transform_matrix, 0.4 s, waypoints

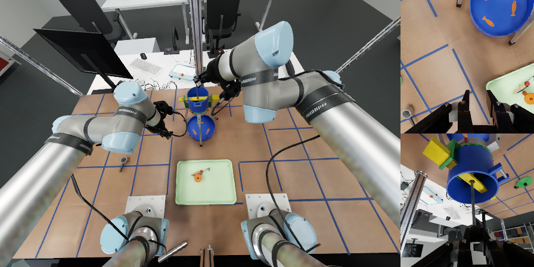R 591 2 470, 52 56 -64, -73 68 0, 18. L 418 190 272, 0 1 -100, -42 -91 -1, 29. Camera 182 -19 813, 41 4 -91, -2 -100 -5
right matrix: -0.435 -0.734 0.522 0.591 -0.474 0.679 0.560 0.002 -0.766 -0.003 -0.643 0.470; gripper: 0.018
left matrix: 0.907 -0.421 0.004 0.418 -0.421 -0.907 0.006 0.190 0.001 -0.007 -1.000 0.272; gripper: 0.029

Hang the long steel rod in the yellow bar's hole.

right matrix: -0.527 -0.563 0.636 0.590 -0.366 0.826 0.429 0.004 -0.767 -0.007 -0.641 0.411; gripper: 0.000
left matrix: 0.910 -0.414 0.001 0.418 -0.414 -0.910 0.003 0.189 0.000 -0.003 -1.000 0.271
